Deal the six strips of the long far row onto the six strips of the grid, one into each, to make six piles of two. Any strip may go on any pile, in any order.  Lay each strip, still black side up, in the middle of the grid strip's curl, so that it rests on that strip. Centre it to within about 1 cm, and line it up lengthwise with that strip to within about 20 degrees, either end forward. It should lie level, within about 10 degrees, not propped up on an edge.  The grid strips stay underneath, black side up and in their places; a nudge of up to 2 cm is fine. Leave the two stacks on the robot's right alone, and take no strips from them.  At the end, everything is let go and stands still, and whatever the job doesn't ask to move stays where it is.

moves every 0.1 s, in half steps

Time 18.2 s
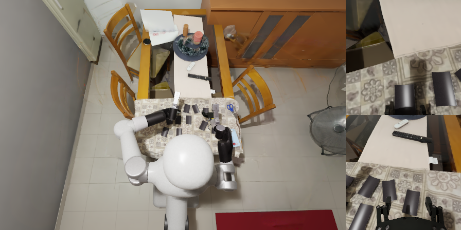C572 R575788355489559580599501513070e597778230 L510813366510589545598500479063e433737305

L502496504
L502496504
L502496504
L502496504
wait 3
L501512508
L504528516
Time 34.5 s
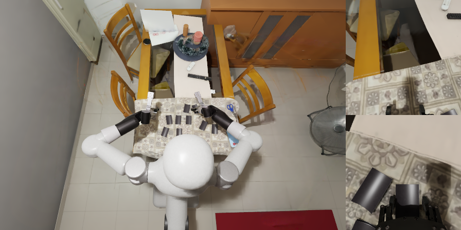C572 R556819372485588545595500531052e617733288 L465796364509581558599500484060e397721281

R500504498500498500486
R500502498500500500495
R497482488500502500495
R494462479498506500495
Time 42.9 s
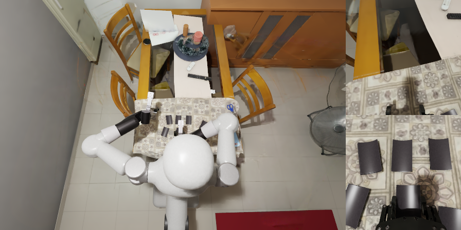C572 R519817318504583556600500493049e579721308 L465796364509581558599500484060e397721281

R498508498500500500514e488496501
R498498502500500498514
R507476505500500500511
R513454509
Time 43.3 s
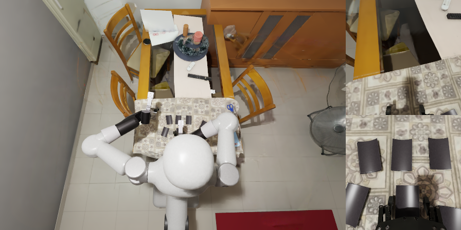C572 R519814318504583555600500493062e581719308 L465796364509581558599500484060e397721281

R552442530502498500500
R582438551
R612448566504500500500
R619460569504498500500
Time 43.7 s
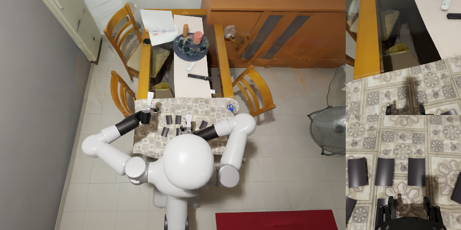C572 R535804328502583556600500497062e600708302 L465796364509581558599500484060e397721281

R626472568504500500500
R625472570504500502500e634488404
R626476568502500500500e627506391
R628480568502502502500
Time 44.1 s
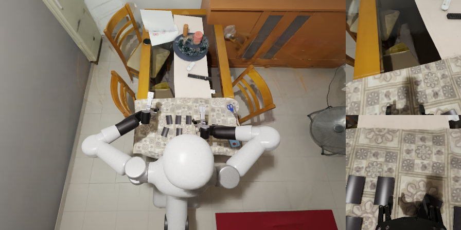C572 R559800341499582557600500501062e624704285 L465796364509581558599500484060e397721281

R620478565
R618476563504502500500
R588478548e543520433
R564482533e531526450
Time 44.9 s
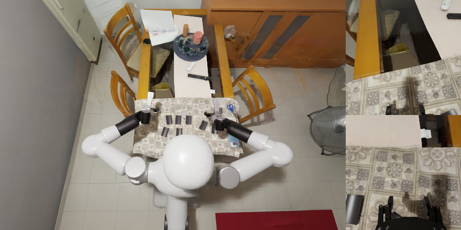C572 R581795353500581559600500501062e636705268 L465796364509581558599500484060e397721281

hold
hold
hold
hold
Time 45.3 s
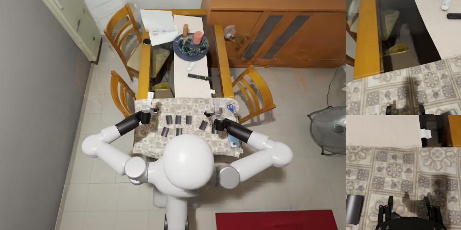C572 R581795353500581559600500501062e636705268 L465796364509581558599500484060e397721281

hold
hold
hold
hold
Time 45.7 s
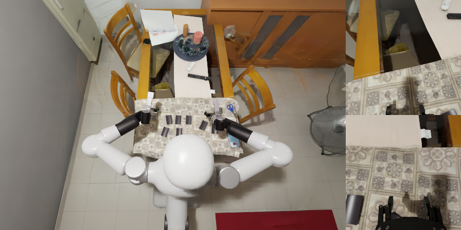C572 R581795353500581559600500501062e636705268 L465796364509581558599500484060e397721281

hold
hold
hold
hold
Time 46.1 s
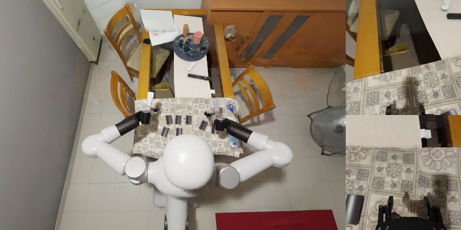C572 R581795353500581559600500501062e636705268 L465796364509581558599500484060e397721281

done
